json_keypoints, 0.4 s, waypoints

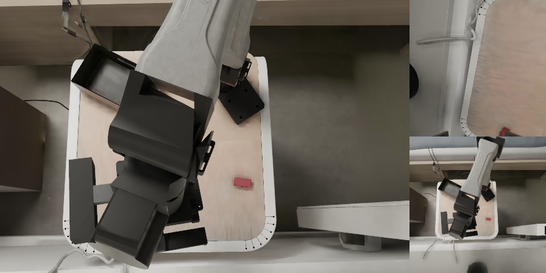R 199 188 152, 25 18 -95, -37 -89 -26, 74. Camera 184 200 671, -12 -17 -98, -83 55 1
{"arm": {"points": [168.1, 166.6, 266.2, 215.8, 229.7, 164.4, 181.4, 145.8, 139.7]}}

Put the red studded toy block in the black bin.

{"arm": {"points": [87.0, 197.8, 198.3, 117.6, 230.5, 77.5, 53.7, 161.7, 79.2]}}
